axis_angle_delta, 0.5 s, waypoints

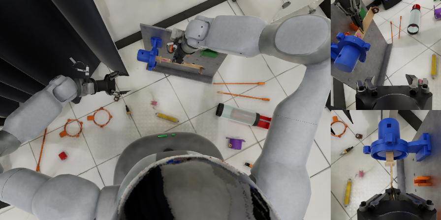R 528 -39 326, 8 27 -96, 96 -28 1, 4. L 444 174 292, 24 -75 -62, -92 3 -39, 71. Camera 123 19 1268, 18 -1 -98, -6 -100 0

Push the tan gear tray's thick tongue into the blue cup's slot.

right position: 0.5 2.1 0.0; rotation: 0.93 0.12 0.34 0.2; gripper: 0.0
left position: 0.0 0.0 0.0; rotation: -0.33 -0.88 0.33 0.1; gripper: 7.1
